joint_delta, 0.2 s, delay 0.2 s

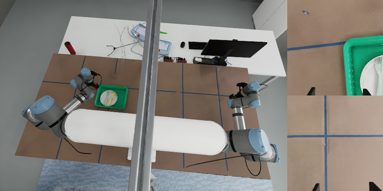R joints 91 -94 93 -87 131 2, 482 -844 208, 4 -6 -100, 1 -100 6, 87. L joints -61 -97 -101 -94 -126 -29, 507 563 146, -2 8 -100, -14 -99 -8, 88. Camera -144 -1 1610, 39 2 -92, 9 -100 1

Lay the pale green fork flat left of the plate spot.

L626484467429534331500
